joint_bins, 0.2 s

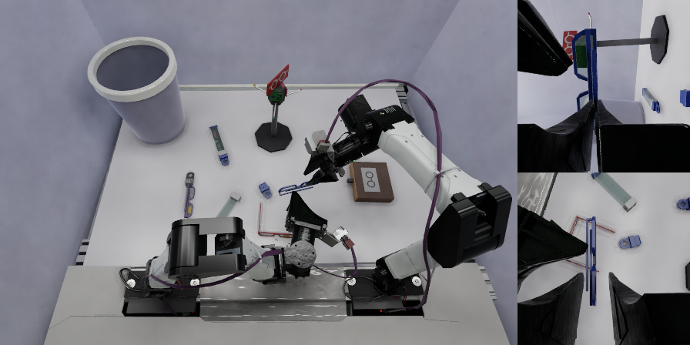R joints 19 88 78 -71 -58 -84, 232 -90 209, -21 81 -54, 96 28 4, 26. L joints -86 118 49 72 -72 96, 198 -63 166, 97 -25 2, 4 6 -100, 3. Camera -112 42 851, 49 0 -87, -1 -100 0

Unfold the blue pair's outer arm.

128 128 129 128 128 128 79 128 128 128 128 128 128 0
